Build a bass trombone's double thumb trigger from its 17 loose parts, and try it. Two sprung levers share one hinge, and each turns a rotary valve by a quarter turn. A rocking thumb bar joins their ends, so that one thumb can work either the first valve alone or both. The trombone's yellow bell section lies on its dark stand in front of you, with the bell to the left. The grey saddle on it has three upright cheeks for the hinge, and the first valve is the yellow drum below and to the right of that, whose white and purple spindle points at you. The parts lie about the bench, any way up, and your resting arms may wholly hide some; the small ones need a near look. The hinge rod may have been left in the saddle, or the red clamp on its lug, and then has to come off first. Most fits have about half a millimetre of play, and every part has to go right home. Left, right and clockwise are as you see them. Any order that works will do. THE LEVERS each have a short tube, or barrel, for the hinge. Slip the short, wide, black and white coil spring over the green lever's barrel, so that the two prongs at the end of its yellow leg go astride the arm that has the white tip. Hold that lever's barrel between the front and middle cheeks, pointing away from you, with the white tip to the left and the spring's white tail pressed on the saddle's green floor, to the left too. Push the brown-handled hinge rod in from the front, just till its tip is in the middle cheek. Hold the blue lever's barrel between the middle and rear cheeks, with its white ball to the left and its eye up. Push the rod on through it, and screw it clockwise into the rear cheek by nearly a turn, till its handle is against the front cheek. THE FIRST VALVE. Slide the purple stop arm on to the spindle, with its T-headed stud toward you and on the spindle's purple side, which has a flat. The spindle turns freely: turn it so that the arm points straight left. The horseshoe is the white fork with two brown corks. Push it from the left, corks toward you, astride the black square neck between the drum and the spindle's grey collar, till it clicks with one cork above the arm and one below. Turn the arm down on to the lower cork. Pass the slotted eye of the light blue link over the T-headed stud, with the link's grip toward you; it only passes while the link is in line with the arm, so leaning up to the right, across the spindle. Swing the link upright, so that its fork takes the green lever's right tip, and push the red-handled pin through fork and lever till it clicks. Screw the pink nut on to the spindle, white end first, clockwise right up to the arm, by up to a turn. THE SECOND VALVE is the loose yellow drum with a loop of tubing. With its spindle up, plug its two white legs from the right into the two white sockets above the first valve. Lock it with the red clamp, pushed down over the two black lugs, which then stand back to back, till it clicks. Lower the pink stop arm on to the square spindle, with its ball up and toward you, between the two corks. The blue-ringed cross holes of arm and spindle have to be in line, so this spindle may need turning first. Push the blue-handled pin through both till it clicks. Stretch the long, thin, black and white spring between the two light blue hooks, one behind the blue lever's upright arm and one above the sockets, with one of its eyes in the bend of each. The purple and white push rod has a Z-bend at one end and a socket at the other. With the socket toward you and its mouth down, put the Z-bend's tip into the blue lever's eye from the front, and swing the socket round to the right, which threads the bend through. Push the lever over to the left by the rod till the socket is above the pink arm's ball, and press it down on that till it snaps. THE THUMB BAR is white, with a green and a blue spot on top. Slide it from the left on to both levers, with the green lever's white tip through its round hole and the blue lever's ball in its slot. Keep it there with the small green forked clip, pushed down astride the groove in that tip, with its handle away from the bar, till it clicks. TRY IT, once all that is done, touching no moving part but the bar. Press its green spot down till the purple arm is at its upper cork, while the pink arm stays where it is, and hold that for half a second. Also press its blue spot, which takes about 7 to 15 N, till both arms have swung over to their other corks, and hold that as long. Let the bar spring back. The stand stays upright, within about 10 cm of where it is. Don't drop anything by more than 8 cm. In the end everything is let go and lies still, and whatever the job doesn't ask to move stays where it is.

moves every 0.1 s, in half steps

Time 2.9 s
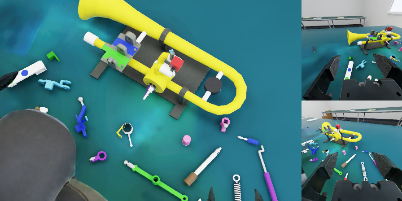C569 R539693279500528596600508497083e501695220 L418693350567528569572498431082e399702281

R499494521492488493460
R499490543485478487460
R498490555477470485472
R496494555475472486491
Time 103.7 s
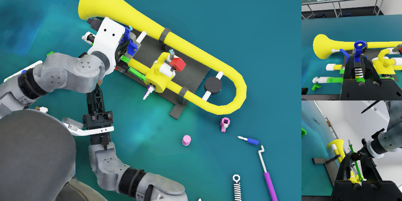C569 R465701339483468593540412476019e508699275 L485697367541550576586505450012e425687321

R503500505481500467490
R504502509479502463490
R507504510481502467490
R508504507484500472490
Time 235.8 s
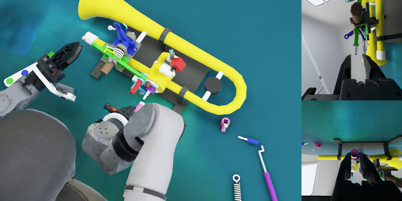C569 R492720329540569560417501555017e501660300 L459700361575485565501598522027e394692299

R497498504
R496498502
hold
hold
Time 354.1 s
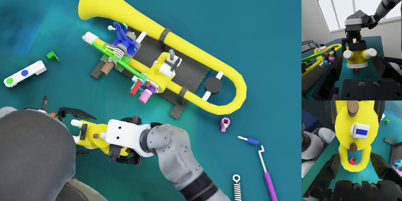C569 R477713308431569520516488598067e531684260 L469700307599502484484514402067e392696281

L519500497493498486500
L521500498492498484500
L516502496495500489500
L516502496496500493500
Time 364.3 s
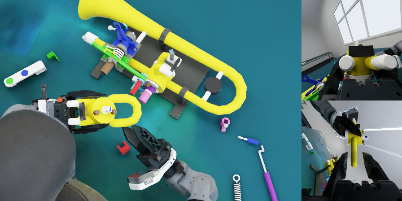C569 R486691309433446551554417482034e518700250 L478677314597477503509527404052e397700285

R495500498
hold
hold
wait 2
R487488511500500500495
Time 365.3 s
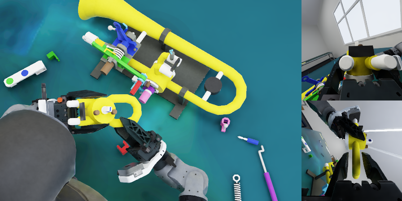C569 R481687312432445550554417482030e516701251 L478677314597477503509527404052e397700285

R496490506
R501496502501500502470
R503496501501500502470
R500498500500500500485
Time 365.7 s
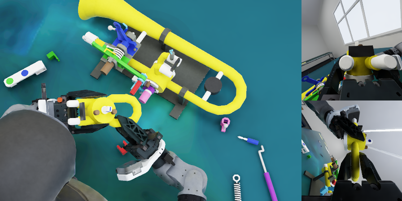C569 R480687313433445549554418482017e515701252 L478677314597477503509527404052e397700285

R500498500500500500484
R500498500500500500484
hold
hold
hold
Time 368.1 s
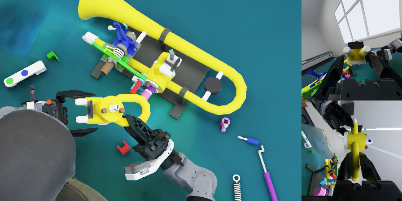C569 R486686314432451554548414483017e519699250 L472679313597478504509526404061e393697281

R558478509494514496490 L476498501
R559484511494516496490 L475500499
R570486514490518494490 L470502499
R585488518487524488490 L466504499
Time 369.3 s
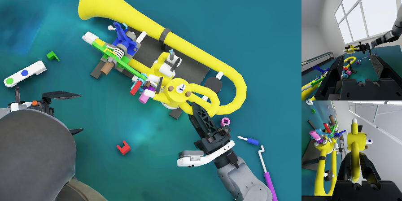C569 R520689321448480583523403491017e530686248 L465680313597477503510527404061e391694277

R574520523489532483490
R564520521491526482490
R563526522491528482490
R561534523491530482490
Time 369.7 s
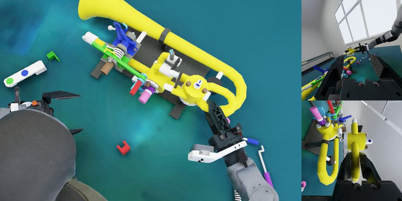C569 R530695325460490591513401495017e531686248 L465680313597477503510527404061e391694277

R553528521493528486490
R539528521493524486490
R532526520496522487490
R528526520496520488490
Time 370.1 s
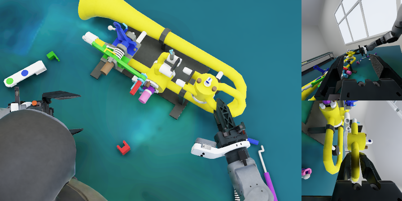C569 R535701328471497596506400499017e530687249 L465680313597477503510527404061e391694277

R521516514497514490490
R509508513499508494490
R500502513500506496490
R493500513
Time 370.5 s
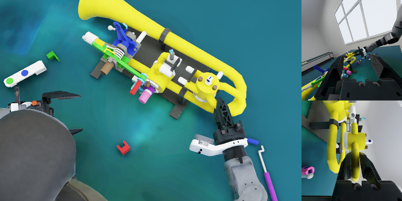C569 R535705330476500597503400501017e528689249 L465680313597477503510527404061e391694277

R495496512
R496496511
R496498509
R494498510
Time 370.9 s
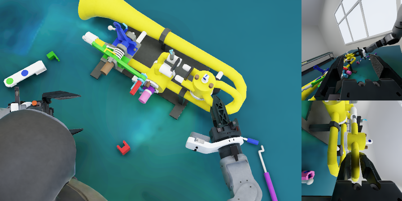C569 R534705332477500597503400500017e527691250 L465680313597477503510527404061e391694277

R496496509
R498496505
R502494504
R504494503
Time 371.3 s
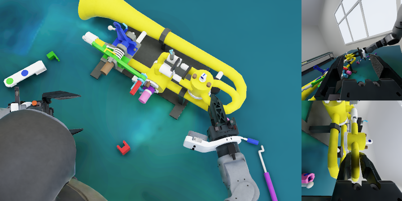C569 R533706332477500597502400500017e527691250 L465680313597477503510527404061e391694277

R505494502
R505494502
R505494502
R505492502
R505494502
R504494503
R503496501
hold
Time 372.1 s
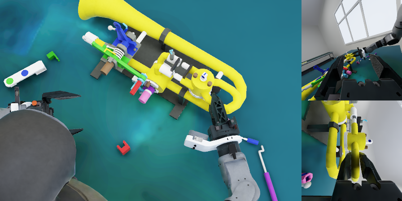C569 R533705332477499597502400500017e527691250 L465680313597477503510527404061e391694277

hold
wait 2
R500500500501498497490
R503500501500496496490
R497502504
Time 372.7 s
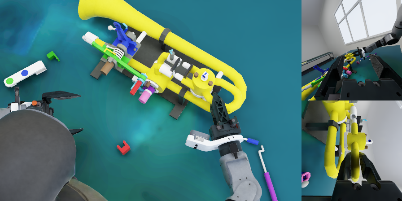C569 R534705333476500597500400499017e527690250 L465680313597477503510527404061e391694277

R491504504
R490504503
R487502506
R487504506
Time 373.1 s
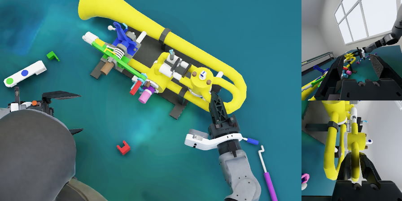C569 R533705333476500597499400500017e527691251 L465680313597477503510527404061e391694277

R488504504
R487504504
R487504504
R489502505
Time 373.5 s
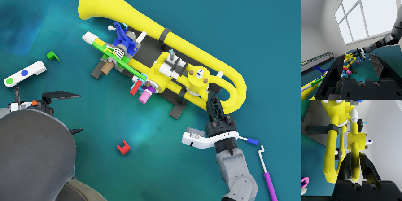C569 R531705334476500597499400500017e527691251 L465680313597477503510527404061e391694277

R487502506
R485502505
R487500504
R487500504
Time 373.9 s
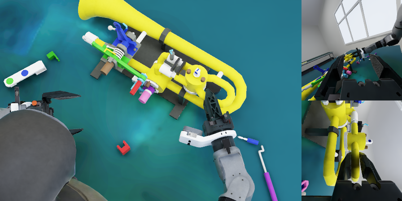C569 R530705335476500597499400500017e526692251 L465680313597477503510527404061e391694277

R486500507
R487502506
R487502506
R485500505
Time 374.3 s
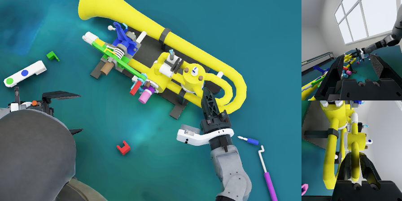C569 R528705336476500597499400500017e526693251 L465680313597477503510527404061e391694277

R487500504
R486500503501498502490
R484500504502496504490
R481500503502494504490
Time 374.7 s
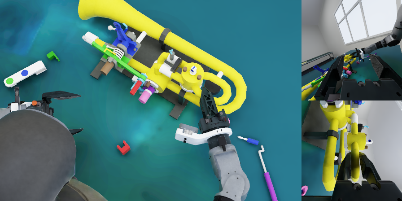C569 R528705336476500597499400500017e525693251 L465680313597477503510527404061e391694277

R484500504
R484500504
R486500503
R486498503
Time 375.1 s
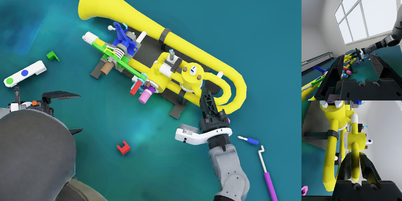C569 R528705336476500597499400500017e525693251 L465680313597477503510527404061e391694277

R484500504
R486498503
R486498503
R486498503
R490500503500498500490
R496500500
R500500500
R498500501500498500514
R497500499500500500512
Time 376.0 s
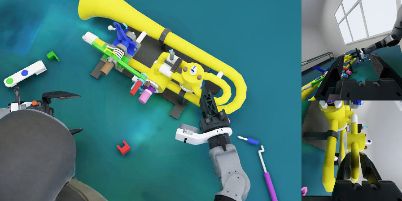C569 R528705336475499597500400499023e525693252 L465680313597477503510527404061e391694277

R497500499500500500509
hold
R502506499
R502506499
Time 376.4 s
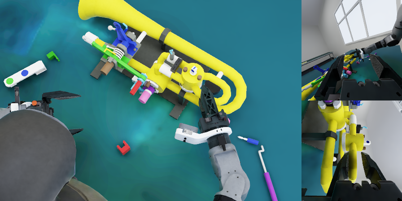C569 R527704336475499597500400499027e525693252 L465680313597477503510527404061e391694277

R502506499
R502504499
R502504499
hold
R504504482
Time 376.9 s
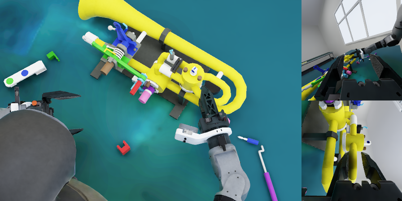C569 R528705336475500597500400499027e525693251 L465680313597477503510527404061e391694277

R509504464
R512498452
R512492452
R501496453497500508500
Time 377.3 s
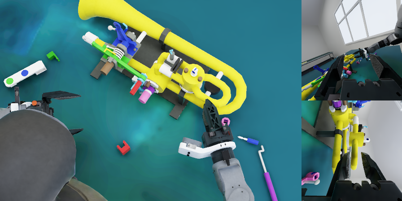C569 R530706328476501597500400501027e526692245 L465680313597477503510527404061e391694277

R490502453491500513500
R476508465482500522500
R467510474479500529500
R461512479476502532500
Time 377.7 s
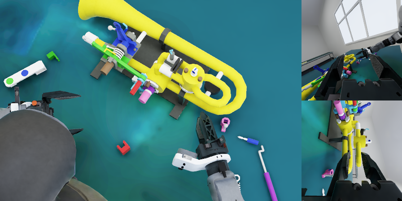C569 R525709321475510596513402513027e524691237 L465680313597477503510527404061e391694277

R459516480473504536500
R459518480472502534526
R459520480472502534526
R455522478471502535514
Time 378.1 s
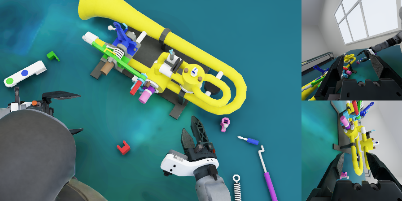C569 R519712318474521594532410529052e521691232 L465680313597477503510527404061e391694277

R455524478471502537500
R455524478471502537500
R454526476471502535500
R452526475469500536500
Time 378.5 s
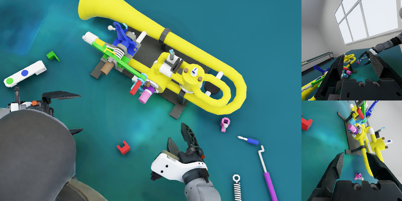C569 R512716314471532590549424542053e519691229 L465680313597477503510527404061e391694277

R452526475469500536500
R452528475469500536500
R451528473469502536500
R450528471469502536500
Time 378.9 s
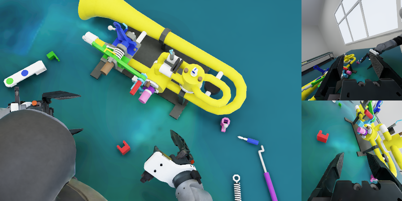C569 R505720311465541584563444553053e517691227 L465680313597477503510527404061e391694277

R450528471467502537500
R450528471467500537500
R447528471467500537500
R450528471471500535500
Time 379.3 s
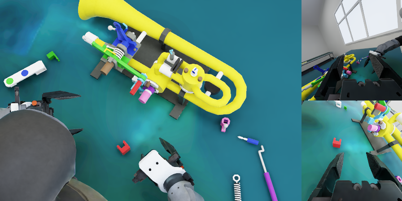C569 R498724307457547577573468560053e516692226 L465680313597477503510527404061e391694277

R455524473475500530500
R462520477479500524500
R470514481486498516500
R474512484487498515500
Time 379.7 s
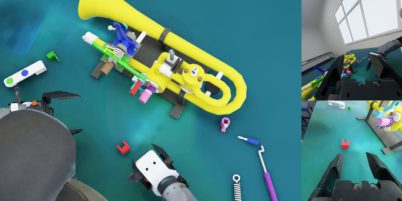C569 R493727305452550572576483562053e515693226 L465680313597477503510527404061e391694277

R475510486489498514500
R477510485487500513500
R478510487488500513500
R478508487490498512500
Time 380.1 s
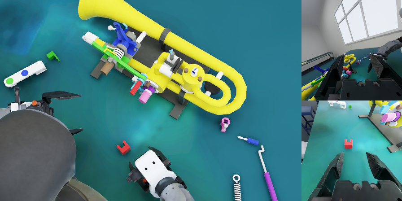C569 R491728303450551570578491562053e514693226 L465680313597477503510527404061e391694277

R478508487491498513500
R478508487490498512500
R481506489493498508500
R487504491496498506500
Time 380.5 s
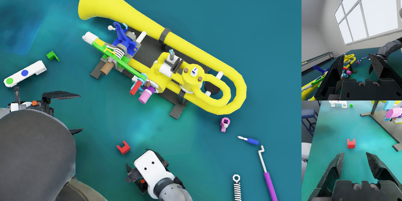C569 R490730302448552568578497562053e514693226 L465680313597477503510527404061e391694277

R487500493
R487500493
R490502494
R490502494
